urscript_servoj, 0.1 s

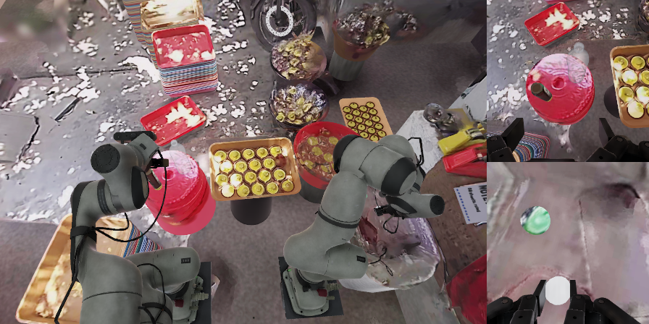R joints -14 29 -45 -137 74 139 -137, 258 -662 473, 34 8 -94, 26 -97 1, 30. L joints 5 -63 4 -161 0 127 8, 351 304 851, 48 -2 -88, -3 -100 0, 88. Camera -170 4 1715, 51 -3 -86, -7 -100 0
servoj([-0.2472, 0.5096, -0.7936, -2.3937, 1.2932, 2.4290, -2.3941]) # right
rq_move(168) # right
servoj([0.0872, -1.0942, 0.0758, -2.8177, -0.0032, 2.2092, 0.1462]) # left
rq_move(1) # left

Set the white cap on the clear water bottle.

servoj([-0.1906, 0.4273, -0.8624, -2.4219, 1.1911, 2.4336, -2.3166]) # right
rq_move(255) # right
servoj([0.0914, -1.0511, 0.0778, -2.7938, -0.0176, 2.2069, 0.1077]) # left
